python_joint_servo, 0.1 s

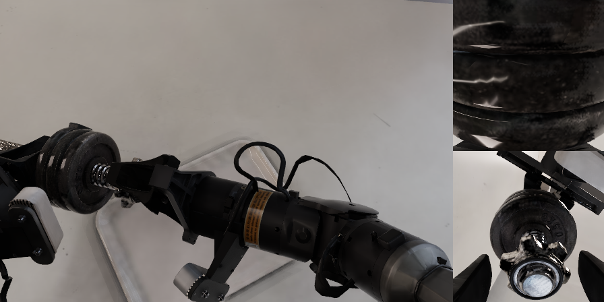R joints 31 106 -55 -54 -46 -70, 297 100 174, 25 94 -25, -15 29 95, 68. L joints -5 85 -15 23 -51 63, 340 221 141, 89 -31 -32, -38 -14 -92, 23. Camera 92 -18 647, 48 5 -88, 11 -99 0
right.servo_j([0.534, 1.854, -0.956, -0.943, -0.810, -1.225])
right.gripper.move(0.068)
left.servo_j([-0.082, 1.482, -0.254, 0.394, -0.886, 1.094])
left.gripper.move(0.023)

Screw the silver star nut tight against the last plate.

right.servo_j([0.532, 1.846, -0.953, -0.931, -0.812, -1.511])
right.gripper.move(0.036)
left.servo_j([-0.074, 1.465, -0.259, 0.409, -0.989, 1.056])
left.gripper.move(0.000)
